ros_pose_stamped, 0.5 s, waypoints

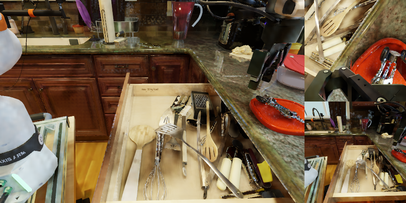R 637 -132 89, 1 1 -100, 97 23 1, 74. Camera 217 -395 289, 31 78 -54, 93 -37 0
pose: {position: {x: 0.6368, y: -0.1317, z: 0.0891}, orientation: {x: 0.618, y: 0.786, z: 0.004, w: 0.001}}
gripper: {position: 0.0740}

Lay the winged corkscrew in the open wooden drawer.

pose: {position: {x: 0.6959, y: -0.1796, z: 0.0850}, orientation: {x: 0.698, y: 0.716, z: 0.001, w: -0.002}}
gripper: {position: 0.0738}
